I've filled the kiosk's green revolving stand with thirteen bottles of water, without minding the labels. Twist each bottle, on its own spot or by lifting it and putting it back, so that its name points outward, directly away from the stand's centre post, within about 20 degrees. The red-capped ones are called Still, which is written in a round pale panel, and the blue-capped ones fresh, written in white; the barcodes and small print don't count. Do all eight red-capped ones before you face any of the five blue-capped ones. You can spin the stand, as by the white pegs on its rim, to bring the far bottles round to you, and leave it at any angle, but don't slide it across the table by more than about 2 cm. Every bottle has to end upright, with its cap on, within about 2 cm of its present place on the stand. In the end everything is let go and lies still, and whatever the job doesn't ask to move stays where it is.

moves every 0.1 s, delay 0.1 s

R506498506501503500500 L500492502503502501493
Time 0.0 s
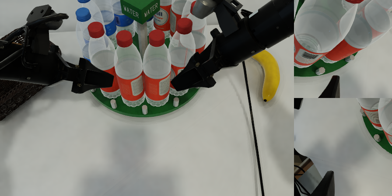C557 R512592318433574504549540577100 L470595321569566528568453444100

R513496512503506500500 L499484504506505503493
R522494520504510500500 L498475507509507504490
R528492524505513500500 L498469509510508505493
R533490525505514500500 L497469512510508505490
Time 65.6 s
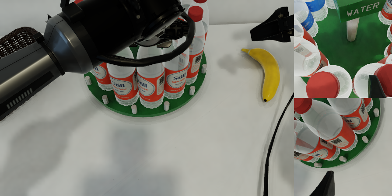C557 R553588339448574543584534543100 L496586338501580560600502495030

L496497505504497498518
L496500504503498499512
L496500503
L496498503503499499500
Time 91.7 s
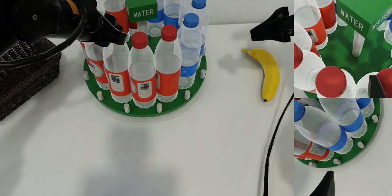C557 R553588339448574543584534543100 L478585343533570563588501453029

L498473506509477495490
L497474506509477496490
L496475507509476497490
L494475508508476497490
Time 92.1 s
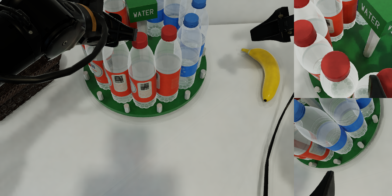C557 R553588339448574543584534543100 L477585343515569571597502478029

L493475508508476498490
L492476508508476498490
L491476507508475499490
L490476507508475499490
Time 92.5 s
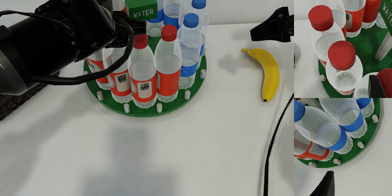C557 R553588339448574543584534543100 L477585343495569572600503504029

L491476507508481499490
L491476506509488499490
L492483506508492500490
L492490507508494500490
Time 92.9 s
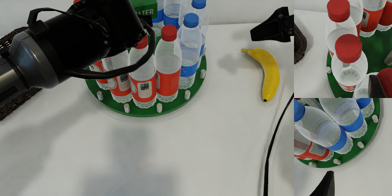C557 R553588339448574543584534543100 L476585343484569571598502520029

L493494506506495500519
L494498505505496500519
L494501503503497500512
L496504502
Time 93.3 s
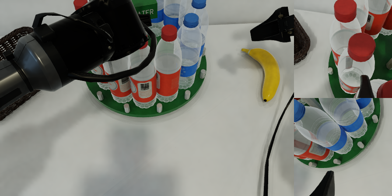C557 R553588339448574543584534543100 L475586343481567572597501525046

L497503502501499500500
L500499500502505500500
L503496499502512500500
L505495498502515500500
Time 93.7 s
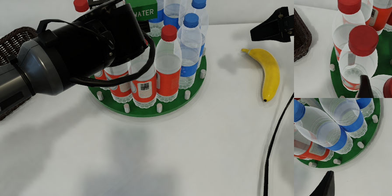C557 R553588339448574543584534543100 L475589342482568571598503522046

L504491500503519499500
L503490502503522498500
L502490503503517499500
L502490503504510499500
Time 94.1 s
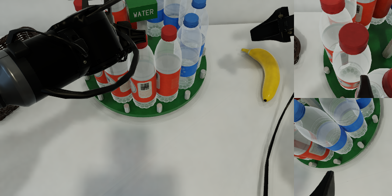C557 R553588339448574543584534543100 L475589341497569572600503501046

L501490503504504498500
L500491502503502498500
L500490503503501498500
L500490503503501499500
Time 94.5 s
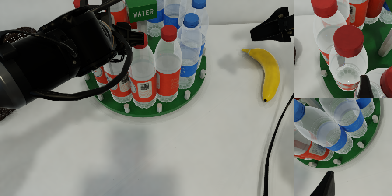C557 R553588339448574543584534543100 L475589341499569573600502499046

L500491502503501499500
L500493502
L500494502
L500497502
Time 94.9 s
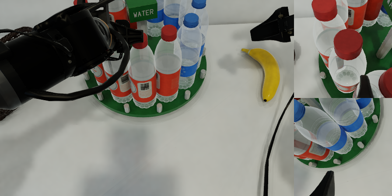C557 R553588339448574543584534543100 L476587341501567574600501498046

L500498502
L500498501
hold
hold
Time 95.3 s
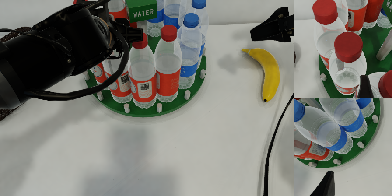C557 R553588339448574543584534543100 L476587342501567574600501498046

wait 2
L500501500497507501500
L501501499495514502500
L502501498493520502500
L504501497492522501500
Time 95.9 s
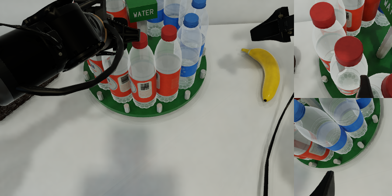C557 R553588339448574543584534543100 L475587342507570571599504486046

L504501496491522501500
L504501496491522501500
L504501496492521501500
L504501496493519500500
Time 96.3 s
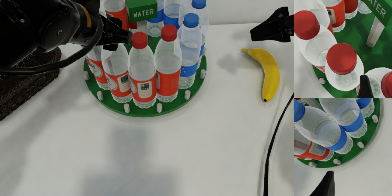C557 R553588339448574543584534543100 L475587342522576561593504462046

L508502496494513500500
L511505497495508500500
L509507497495503500474
L505508498496501500474
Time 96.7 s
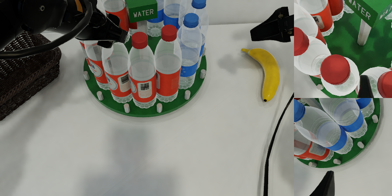C557 R553588339448574543584534543100 L476585342528577557588504452035

L504507496496501499486
L504507496496500499491
L504507496496500499491
L504507497496500499491
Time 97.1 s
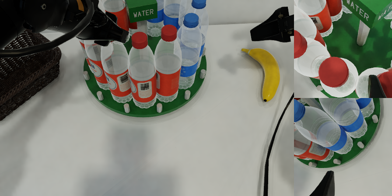C557 R553588339448574543584534543100 L477585342528577557587504451029

L506493502499497497490
L509479508503493495490
L507477508503486495490
L504475506504480495490
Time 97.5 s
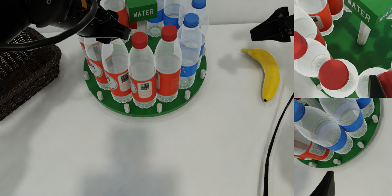C557 R553588339448574543584534543100 L477585343524579556590504456029

L502476506505477494490
L500477507506476494490
L499477507507476494490
L497478506508476495490
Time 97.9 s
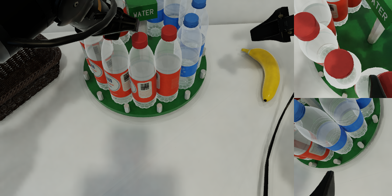C557 R553588339448574543584534543100 L477585343508581558598503481029

L496478505508476496490
L495478505508476496490
L495478506508483496490
L496478506508490497490
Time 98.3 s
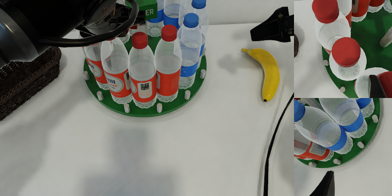C557 R553588339448574543584534543100 L475585343493581559600503507029

L497485506508493497490
L498492506508494498490
L498500503506494498519
L498508500503495498519
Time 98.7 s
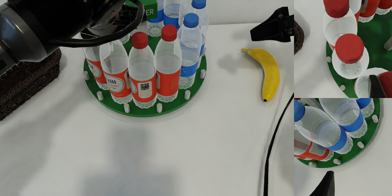C557 R553588339448574543584534543100 L475585343490579560599502514035

L498498499501506499512
L499484499501517500500
L505475498502525500500
L508474496503527500500
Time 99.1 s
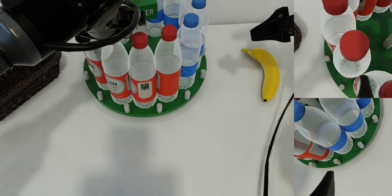C557 R553588339448574543584534543100 L475584342497580559600501503047

L514480494503527500500
L517485492503527500500
L519490491503527500500
L519494490503526500500
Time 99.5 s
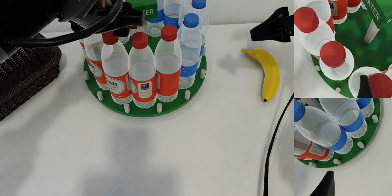C557 R553588339448574543584534543100 L480580339515580558597501474047

L512496493503518500500
L511496494503516499500
L509495495503515499500
L509494495503515499500
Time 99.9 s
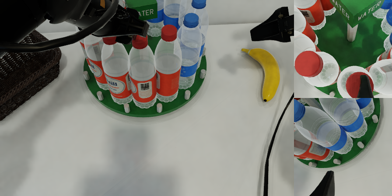C557 R553588339448574543584534543100 L484581337526581553589501455047

L508494496503512499500
L507495497503514499500
L506495497503516500500
L506495497503517500500
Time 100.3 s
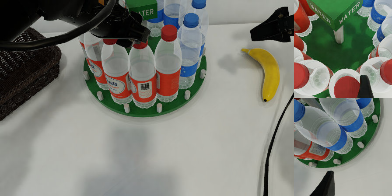C557 R553588339448574543584534543100 L487581335534581548581500442047

L506495497503520499500
L505495497503522499500
L503495499503516499500
L502496499502509500500
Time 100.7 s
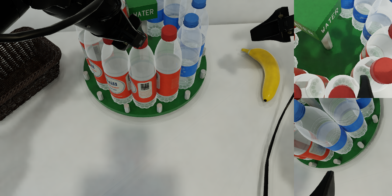C557 R553588339448574543584534543100 L489580334545580541567500426047

L500498500501503500500
L499499501
L499499502
L499499502
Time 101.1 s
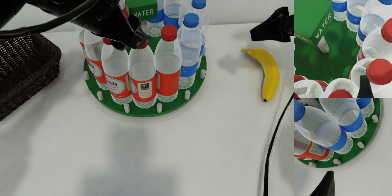C557 R553588339448574543584534543100 L489580333546579540565500424047

L499499501
hold
hold
hold
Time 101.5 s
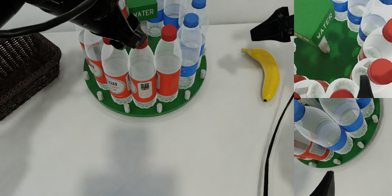C557 R553588339448574543584534543100 L489579334546579540565501424047

L500499500501507499500
L501499500502515497500
L501500499502521496500
L502501498502523496500
L503502496501523496500
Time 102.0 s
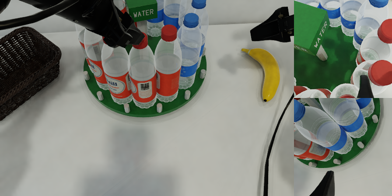C557 R553588339448574543584534543100 L488579334556577532550501413047

L503501496501523496500
L508509500501523496500
L513517503502523496500
L513521503501521496500
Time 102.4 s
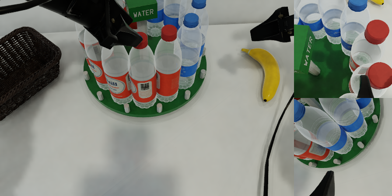C557 R553588339448574543584534543100 L490581335566573518527500404047

L509520502501519496500
L505513499501514497500
L503507498501509498500
L502503497500505499474
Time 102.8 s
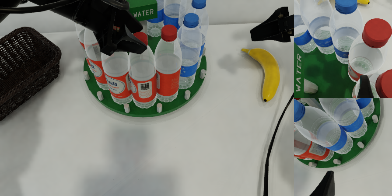C557 R553588339448574543584534543100 L492587336570571509510502401047

L501502497499502500474
L501501497498501500486
L500501498498501500490
L500501498499501500490
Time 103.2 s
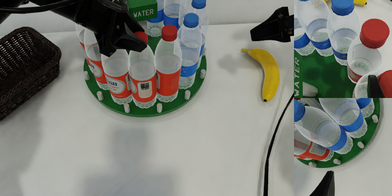C557 R553588339448574543584534543100 L493587336570571508509502400031

L500501498499500500490
L505488500499496497490
L509475502500492495490
L509472504500484495490
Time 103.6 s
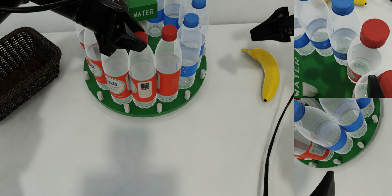C557 R553588339448574543584534543100 L493587336570571508511500401031

L508470505502479495490
L507471507505475495490
L505472509507474495490
L503474510508473495490
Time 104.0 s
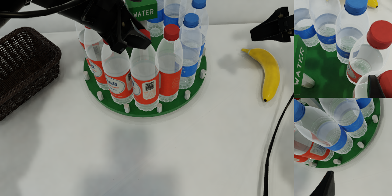C557 R553588339448574543584534543100 L494586336566572520532496405031

L501473511509473495490
L500472512510473494490
L500470513511473493490
L500468512511473493490
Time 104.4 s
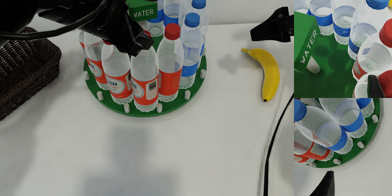C557 R553588339448574543584534543100 L494587337557574536556498417031

L500466512512474492490
L501466511512475492490
L501466510512476492490
L502467508512477492490
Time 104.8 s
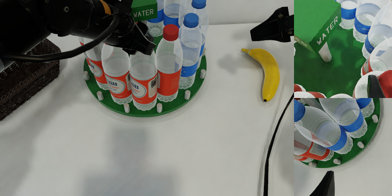C557 R553588339448574543584534543100 L493587338543574552577500436031

L502467507511478493490
L501468506511479493490
L500469506510479494490
L501470507510478494490
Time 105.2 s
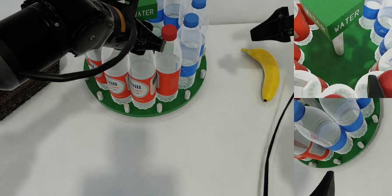C557 R553588339448574543584534543100 L492587338527574562591502459031

L501470508510478495490
L499471508510478495490
L497472507510478496490
L496472507510478497490
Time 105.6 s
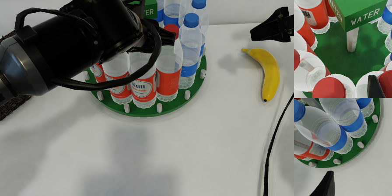C557 R553588339448574543584534543100 L491586339509573568599503484031

L495473507509478497490
L495473507509484498490
L495474506509490498490
L497481506509494498490
